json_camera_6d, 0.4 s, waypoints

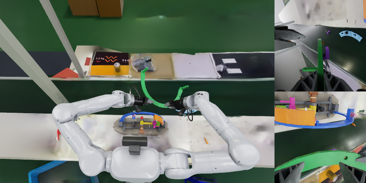R 202 100 1076, -62 18 76, -77 -30 -56, 44. L 106 68 1095, 91 9 41, -42 25 87, 7. Camera 1317, -2 -53 -85
{"right": {"position": [0.202, 0.100, 1.076], "rotation": [-0.129, 0.936, -0.327, -0.771, -0.302, -0.560], "gripper": 0.044}, "left": {"position": [0.106, 0.068, 1.095], "rotation": [0.026, 0.963, -0.268, -0.423, 0.254, 0.870], "gripper": 0.007}}

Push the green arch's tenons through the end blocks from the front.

{"right": {"position": [0.198, 0.101, 1.073], "rotation": [0.310, 0.948, 0.075, -0.688, 0.278, -0.671], "gripper": 0.045}, "left": {"position": [0.106, 0.068, 1.095], "rotation": [0.026, 0.963, -0.269, -0.422, 0.255, 0.870], "gripper": 0.000}}
